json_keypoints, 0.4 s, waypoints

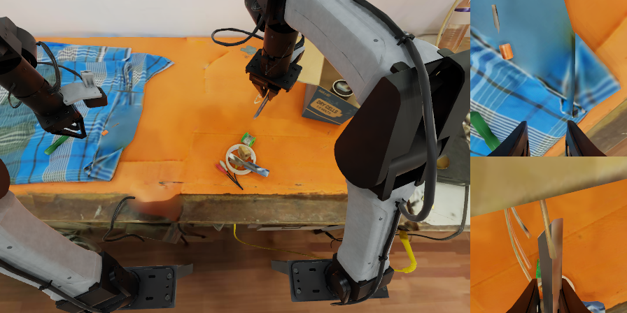R 410 -97 150, 7 -3 -100, -55 -84 -1, 15. L 344 363 112, -4 -1 -100, -79 -61 4, 28. Camera 57 3 567, 41 -3 -91, -4 -100 2
{"right": {"points": [401.9, -93.3, 269.3, 420.0, -81.9, 149.9, 400.6, -111.6, 149.4]}, "left": {"points": [349.4, 364.3, 232.0, 324.9, 348.1, 113.2, 363.1, 377.3, 111.1]}}

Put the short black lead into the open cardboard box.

{"right": {"points": [409.9, -154.9, 319.9, 437.2, -153.4, 202.6, 427.7, -171.0, 201.9]}, "left": {"points": [329.7, 293.3, 248.1, 306.4, 282.0, 128.4, 350.2, 303.6, 127.8]}}
